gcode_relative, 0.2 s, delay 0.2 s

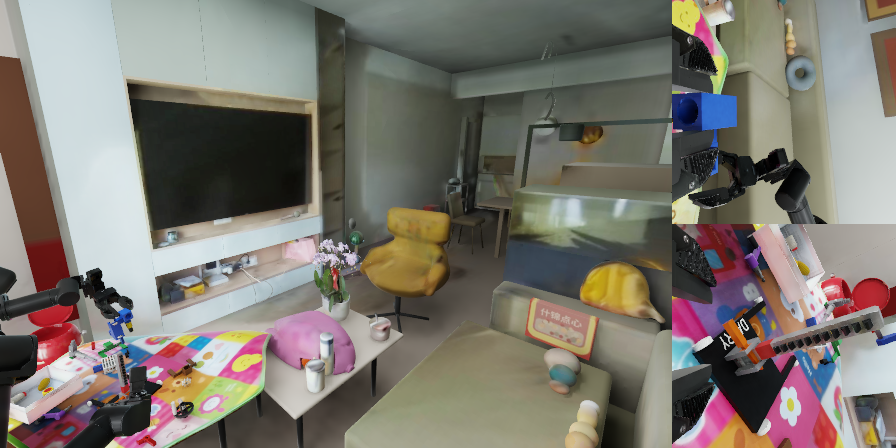R 304 -128 112, 28 86 -43, 87 -42 -27, 56. L 460 66 351, -12 -97 -21, -98 14 -12, 32. Camera -243 -1218 1021, 89 39 -24, 41 -91 0

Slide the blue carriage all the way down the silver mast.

T1 G91 G1 X1.1 Y5.1 Z22.2 A8.4 B-0.1 C-0.1 S55.3
T2 G91 G1 X-8.6 Y-6.9 Z9.0 A-6.4 B4.9 C1.9 S0.0
